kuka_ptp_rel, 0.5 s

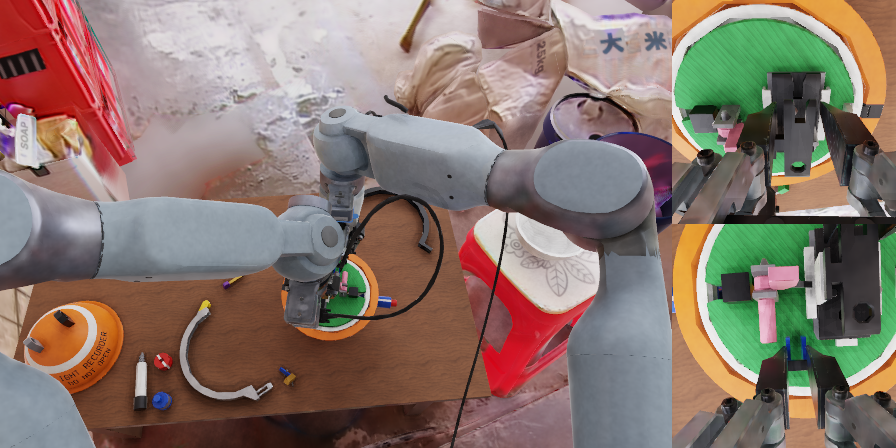R joints -141 -81 89 66 28 34 -74, 474 1 561, -28 6 -96, 18 98 1, 13. L joints 120 71 -75 -110 2 -17 47, 412 47 580, 15 -2 -99, 18 98 1, 28. Camera 103 31 1381, 50 -4 -87, -8 -100 0

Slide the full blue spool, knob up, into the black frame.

R: GRIP(0.0)
L: PTP_REL {A1 -5.12, A2 -8.24, A3 1.40, A4 -8.38, A5 8.69, A6 -3.77, A7 -2.58}
L: GRIP(39.8)
